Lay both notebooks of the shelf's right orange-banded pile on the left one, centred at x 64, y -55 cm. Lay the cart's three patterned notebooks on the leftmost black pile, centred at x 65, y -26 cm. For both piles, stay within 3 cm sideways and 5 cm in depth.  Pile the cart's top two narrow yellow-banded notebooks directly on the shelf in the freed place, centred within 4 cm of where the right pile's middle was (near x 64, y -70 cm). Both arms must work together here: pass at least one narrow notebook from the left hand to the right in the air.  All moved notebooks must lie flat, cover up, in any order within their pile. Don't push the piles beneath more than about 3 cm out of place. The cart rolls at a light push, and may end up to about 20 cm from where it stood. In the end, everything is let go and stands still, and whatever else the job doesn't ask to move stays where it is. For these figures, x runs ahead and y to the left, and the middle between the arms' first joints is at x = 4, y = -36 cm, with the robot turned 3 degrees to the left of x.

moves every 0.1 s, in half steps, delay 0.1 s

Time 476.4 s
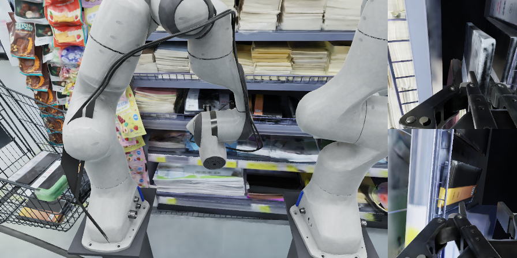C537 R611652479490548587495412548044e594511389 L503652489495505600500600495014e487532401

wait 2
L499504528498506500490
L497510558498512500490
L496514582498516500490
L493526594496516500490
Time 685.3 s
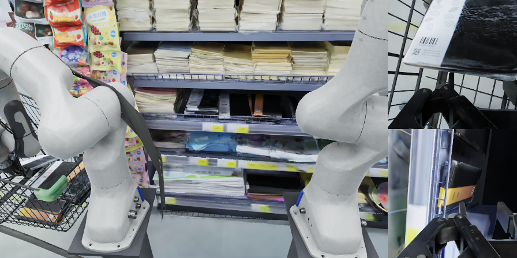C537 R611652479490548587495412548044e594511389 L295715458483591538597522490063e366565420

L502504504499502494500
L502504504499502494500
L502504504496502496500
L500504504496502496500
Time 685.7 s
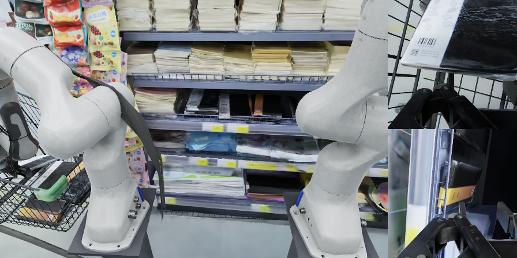C537 R611652479490548587495412548044e594511389 L296715458487591539598519489063e366565420

L500504504496502496500
L500504504496502496500
L500506504496502496500
L500506504496502496500
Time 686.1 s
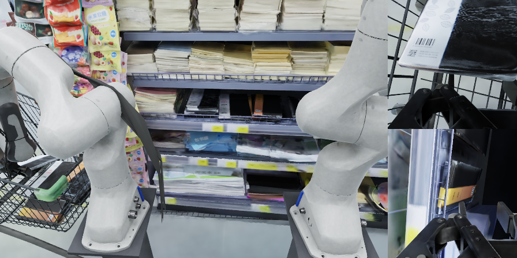C537 R611652479490548587495412548044e594511389 L296715458490592538598516488063e366565421

L500506504496504496500
L494506499496504496500
L487506488
L482506482496502498500
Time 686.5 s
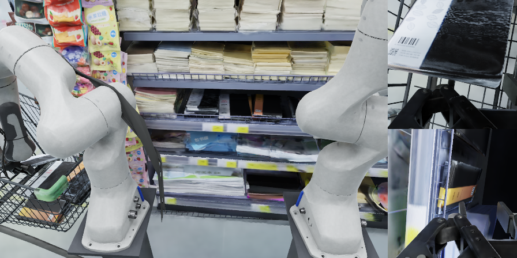C537 R611652479490548587495412548044e594511389 L298716461494592538598512486063e367565423

L480506482
L478506481496502498500
L478508483
L478508483496504500500
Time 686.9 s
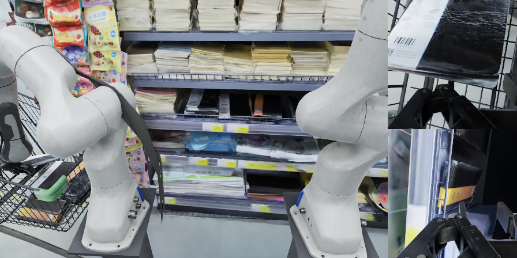C537 R611652479490548587495412548044e594511389 L299716461498592538599508486063e368565424

L478510483496504500500
L476510483496504500500
L476510483496506500500
L476512483496508502500
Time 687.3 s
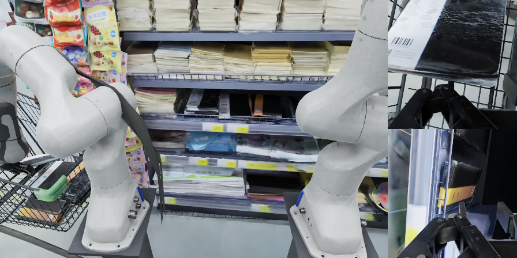C537 R611652479490548587495412548044e594511389 L300715461501593538599506484063e368565424

L474512481496508504500
L474514481498510504500
L474514481498510504500
L474514481497512506500
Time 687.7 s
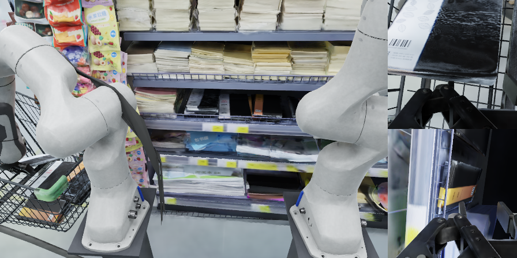C537 R611652479490548587495412548044e594511389 L300715461504593538598504480063e368565424

L474514481497510506500
L472516483497508506500
L472516483499506506500
L472516483499506506500
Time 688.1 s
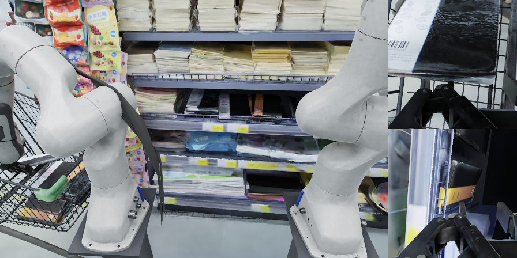C537 R611652479490548587495412548044e594511389 L300715461505593538597504478063e368565424

L472516483499504508500
L474514483499504506500
L478510485499502506500
L483504490
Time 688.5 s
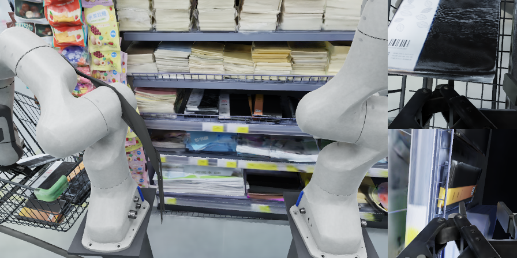C537 R611652479490548587495412548044e594511389 L298717459504593537597505476063e367567424

L491500495
L496496500
L500496502
L502496502
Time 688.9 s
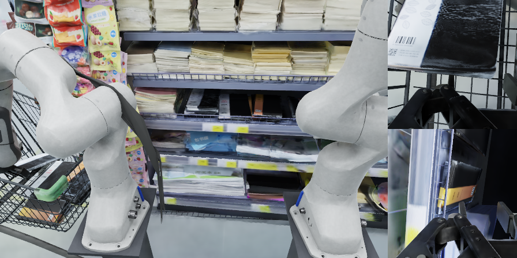C537 R611652479490548587495412548044e594511389 L296717458504593537597506475063e366568423

L502496502
L502496502
L504496502
L504496502
L506496503
L506496503
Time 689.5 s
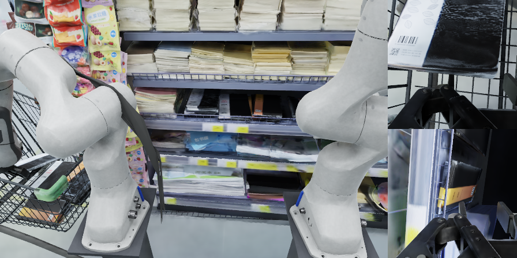C537 R611652479490548587495412548044e594511389 L296717458503593537597507476063e366568423

L506496503
L504498502500506498500
L504498504500510498500
L502500504502514498500
L501500506502518498500
L499500508502518496500
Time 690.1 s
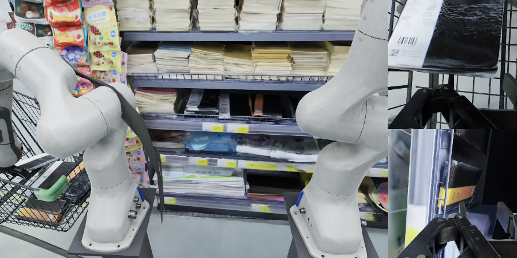C537 R611652479490548587495412548044e594511389 L296717458502593537596508474063e366568423

L497502510503516494500
L493502511503512494500
L488504513503510494500
L484508512501508494500
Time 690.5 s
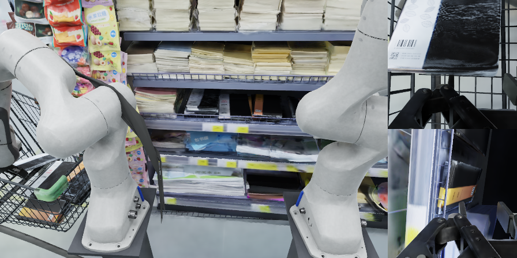C537 R611652479490548587495412548044e594511389 L295716459504593537595508469063e366568423

L482510512501506494500
L481514510501506494500
L479516510501504494500
L477516509499502494500
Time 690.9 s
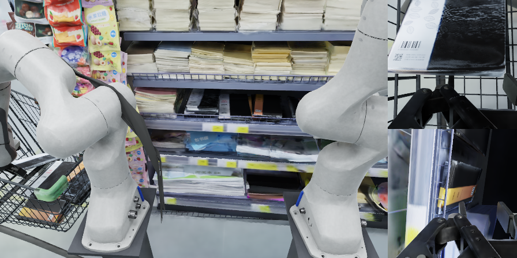C537 R611652479490548587495412548044e594511389 L293716460505592538594509467063e366569423

L475516509499502494500
L473516509499500494500
L473516507497500494500
L479516504497500494500
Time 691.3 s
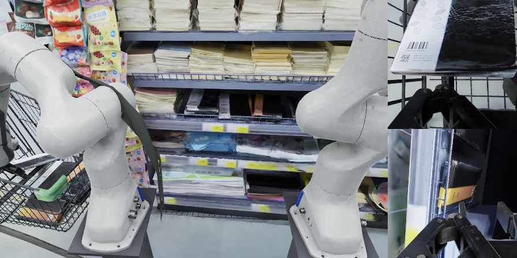C537 R611652479490548587495412548044e594511389 L291716461505592539594509466063e365571423

L479516504497500494500
L479516504497500494500
L479516504497500494500
L480516502497500494500
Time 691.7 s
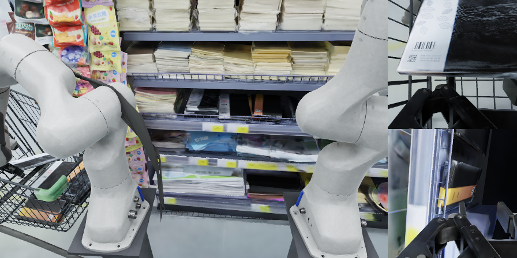C537 R611652479490548587495412548044e594511389 L289716462505592539593510466063e365572423

L482516502497498494500
L484514500497498494500
L488514499497500494500
L490514497497500494500
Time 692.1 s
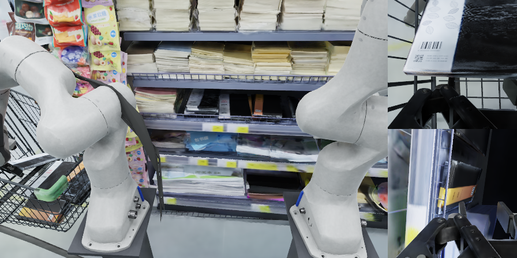C537 R611652479490548587495412548044e594511389 L287717463504592539594510466063e364574423

L493514495497500494500
L495512495497500494500
L495512495497500494500
L495512495497498494500
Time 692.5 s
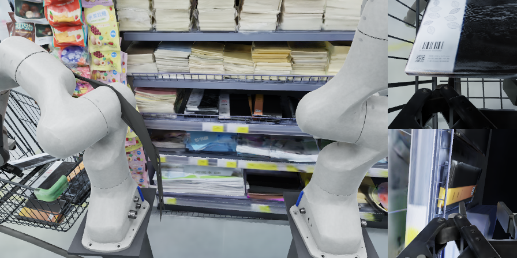C537 R611652479490548587495412548044e594511389 L286717463505592539593510466063e364574423

L496510496
L496508496
L498504496
hold
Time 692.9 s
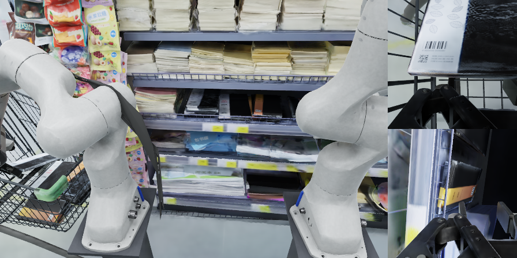C537 R611652479490548587495412548044e594511389 L286719463507592538594506466063e364577423

hold
L502496500
L502496500
L502496500
L502496500
L502496500
L502496500
L502496500
L502496500500496502500
L502494500500494502500
L500494500500490504500
L500494500500486504500
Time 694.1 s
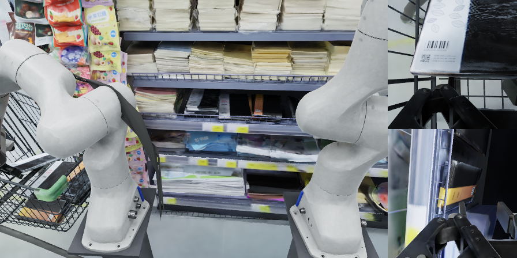C537 R611652479490548587495412548044e594511389 L286719462507592538594506467063e364577423

L502492500501484506500
L504494498501484506500
L504492498501486506505
L504490500503490506505
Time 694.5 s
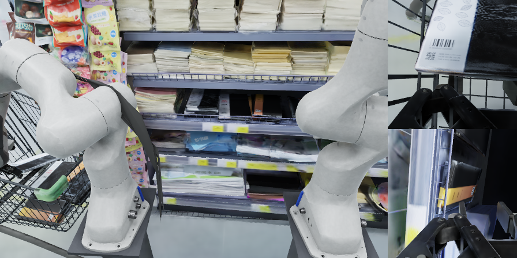C537 R611652479490548587495412548044e594511389 L285719463504593538596508472063e364577424

L504490500503492506506
L504488500505492507500
L504488500505494509500
L506488501507496509500
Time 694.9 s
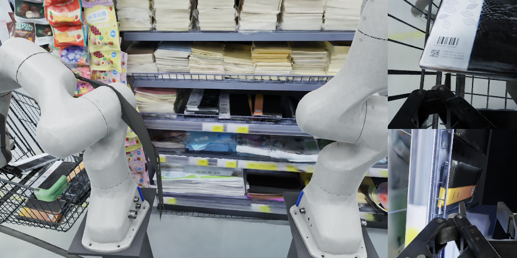C537 R611652479490548587495412548044e594511389 L284718463500593538597510476071e364576424

L506488501507496509500
L506488501507496509500
L504488500507498509506
L504488500507498509506
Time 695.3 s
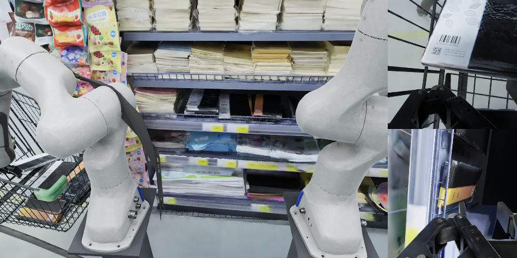C537 R611652479490548587495412548044e594511389 L283718463496592539597513479071e365575424

L504486500507498509507
L504488498507498509500
L504488498507498509500
L506488499507498509500
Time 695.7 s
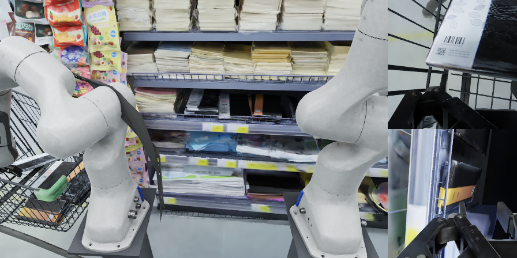C537 R611652479490548587495412548044e594511389 L282717463493591540597516480079e364574423

L504488496507496511500
L504486496507496511500
L506488497505498509500
L508490497504500504500
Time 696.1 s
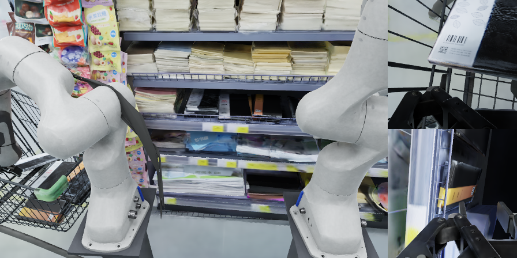C537 R611652479490548587495412548044e594511389 L282716463489590542596520483079e364574422

L508490497
L508492497
L508492497
L508494497
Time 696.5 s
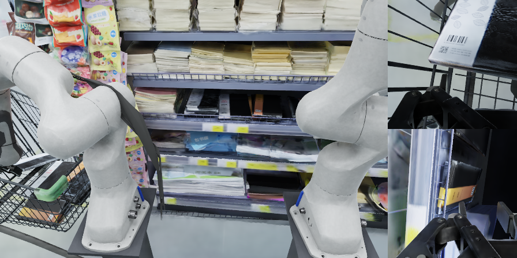C537 R611652479490548587495412548044e594511389 L282716463488589543596521483079e364573421

L508496497
L506498497
hold
hold
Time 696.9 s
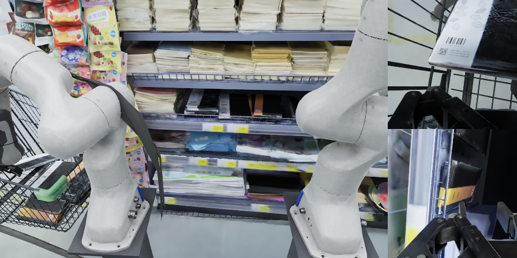C537 R611652479490548587495412548044e594511389 L283715463488589544596522483079e363571420

hold
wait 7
L500500498500498502500
L502500496500496502500
L509498493500492500505
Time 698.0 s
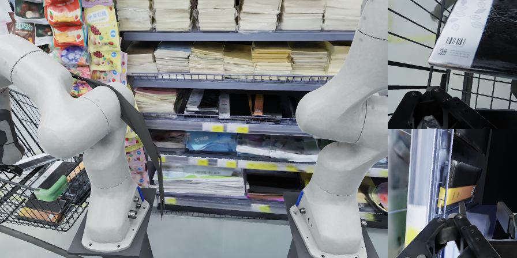C537 R611652479490548587495412548044e594511389 L283715462487589544596522484079e363571420

L513496491500490500505
L517492492500488500505
L519488492500488500500
L521486494500492500500
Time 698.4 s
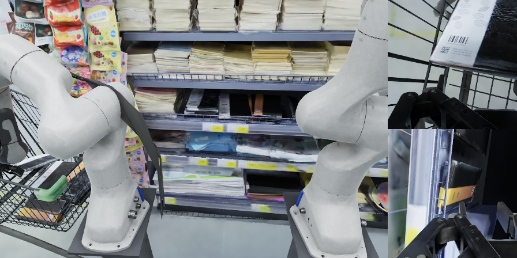C537 R611652479490548587495412548044e594511389 L283715461484589542597523488084e364571420

L521484496
L518486498
L516488500502502502500
L512490501
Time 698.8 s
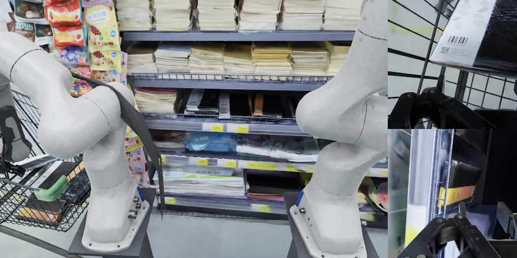C537 R611652479490548587495412548044e594511389 L285714460482589541597523492086e364569420

L510492501
L508492503
L506492503
L504492502
